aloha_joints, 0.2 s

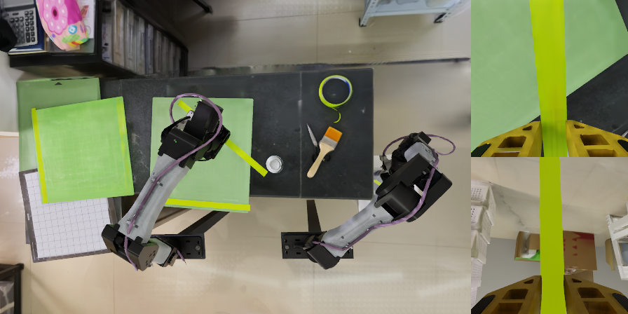R joints -48 151 82 -51 35 -48, 124 -506 -141, -70 -8 -71, 17 -98 -5, 16. L joints -31 111 96 -67 3 -80, 340 17 126, 9 -12 -99, 75 -64 15, 17. Camera 289 -211 1055, -1 20 -98, -6 -98 -20
[-0.533, 1.940, 1.671, -1.161, 0.055, -1.403, 0.18, -0.829, 2.642, 1.431, -0.888, 0.612, -0.844, 0.17]

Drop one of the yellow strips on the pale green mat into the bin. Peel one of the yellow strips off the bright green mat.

[-0.562, 1.942, 1.730, -1.188, 0.023, -1.482, 0.14, -0.840, 2.671, 1.479, -0.853, 0.652, -0.857, 0.14]
